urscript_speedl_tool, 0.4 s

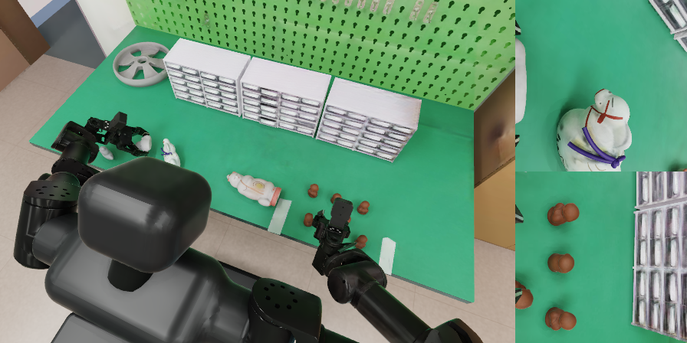R 234 891 345, 27 64 72, 93 0 -36, 55. L -451 995 703, 73 67 15, 12 9 -99, 80. Camera 1040, 0 87 50, 100 0 0

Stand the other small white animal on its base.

speedl(in_tool([0.000, 0.000, 0.000, 0.00, 0.00, 0.00]), a=5) # right
rq_move(123) # right
speedl(in_tool([0.028, -0.026, -0.034, 0.23, -0.21, 1.24]), a=5) # left
rq_move(163) # left
